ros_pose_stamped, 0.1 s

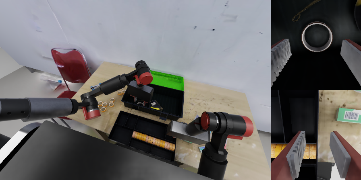R 318 -131 83, 14 0 -99, 0 -100 0, 29. L 476 114 57, 0 0 -100, -19 -98 0, 58. Base. Head 18 52. Camera 106 18 660, 59 20 -78, 30 -95 -1
right_pose: {position: {x: 0.3184, y: -0.1310, z: 0.0829}, orientation: {x: 0.997, y: -0.002, z: 0.071, w: 0.002}}
right_gripper: {position: 0.0287}
left_pose: {position: {x: 0.4760, y: 0.1143, z: 0.0565}, orientation: {x: 0.995, y: -0.098, z: 0.000, w: 0.000}}
left_gripper: {position: 0.0575}
base: {forward: 0.0000, left: 0.0000, turn_left: 0.000}
head: {pan: 0.314, tilt: 0.908}

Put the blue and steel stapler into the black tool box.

right_pose: {position: {x: 0.3185, y: -0.1310, z: 0.0829}, orientation: {x: 0.997, y: -0.002, z: 0.071, w: 0.002}}
right_gripper: {position: 0.0284}
left_pose: {position: {x: 0.4784, y: 0.1246, z: 0.0894}, orientation: {x: 0.989, y: -0.146, z: 0.002, w: -0.002}}
left_gripper: {position: 0.0571}
head: {pan: 0.314, tilt: 0.906}
